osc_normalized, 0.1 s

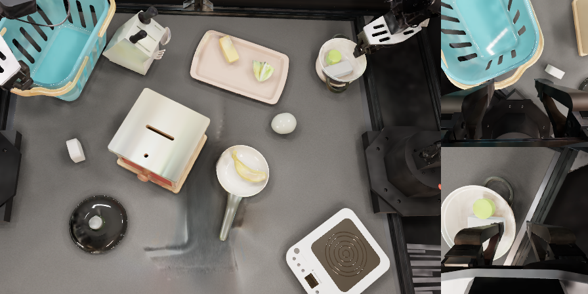R 289 -392 54, 13 18 -97, 37 -92 -12, 31. L 141 330 188, 12 -11 -99, -70 -71 -1, 52. Camera -183 40 781, 30 -10 -95, -4 -99 10

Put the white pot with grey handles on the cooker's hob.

[-0.002, -0.001, -0.005, 0.000, 0.000, 0.000, -0.16, 0.000, 0.000, 0.000, 0.000, 0.000, 0.000, -1.00]
